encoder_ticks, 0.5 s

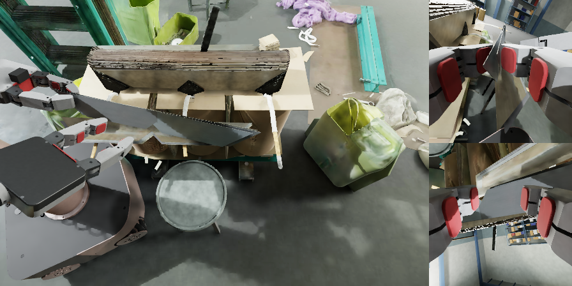R joints -137 107 -130 114 -19 -28 -12, 368 -95 651, 65 51 -56, -49 85 20, 75. L joints -44 -92 135 -75 -6 -39 15, 294 62 661, 79 -58 -21, -50 -80 32, 11. Camera 502 -482 1174, 16 42 -89, 90 -42 -3
487,3263,574,3342,1832,1730,1917,75,1550,1002,3582,1196,1979,1602,2221,11

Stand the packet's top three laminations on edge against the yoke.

539,3482,546,3362,1747,1486,2465,75,1592,1013,3541,1069,2123,1755,2415,10
